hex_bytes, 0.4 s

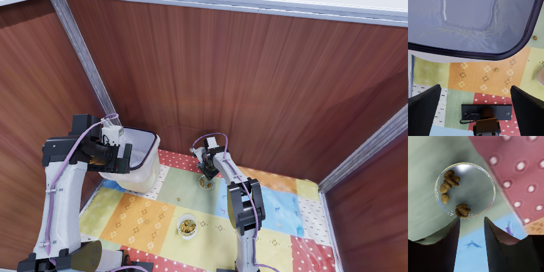R 55 808 451, -20 95 23, 72 -1 69, 29. L -303 559 339, 5 87 49, 100 0 -9, 87. Camera 871, 2 74 67, 100 -3 0

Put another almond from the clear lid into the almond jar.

7B08078D97FB7F6824A6D800800800800800800000
